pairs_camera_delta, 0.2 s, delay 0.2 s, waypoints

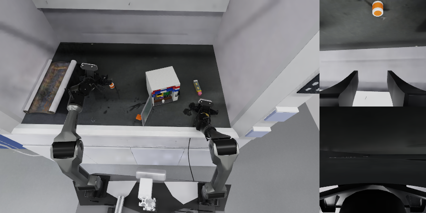R 278 -22 1089, 21 -59 78, -97 -20 11, 21. L -318 -166 952, 15 -45 88, -98 -16 9, 46. Camera 940, 1 -51 -86

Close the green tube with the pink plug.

R: position x=-5 y=-8 z=-13 rotation rx=+0.2 ry=-0.1 rz=-0.3 grip=-21 | L: position x=+0 y=+0 z=-1 rotation rx=-0.5 ry=+0.4 rz=+0.1 grip=+1
